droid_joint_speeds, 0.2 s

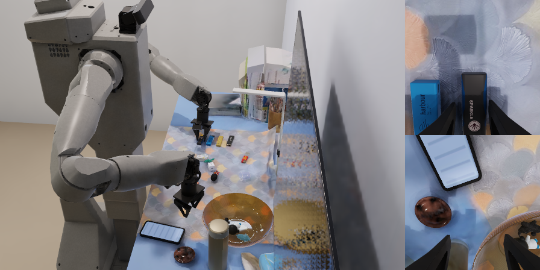R joints -50 -83 83 127 30 10 67, 340 -334 138, 1 0 -100, 51 86 0, 55. L joints -16 61 -20 -115 -21 16 66, 323 299 15, -4 -26 -97, -98 18 -1, 33. Camera 497 -1544 1304, -7 82 -56, 100 9 0

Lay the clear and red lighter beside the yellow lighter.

[0.00, 0.00, 0.00, 0.00, 0.00, 0.00, 0.00, 0.38, 0.04, 0.09, 0.11, -0.20, 0.06, 0.15, 0.15, 0.62]
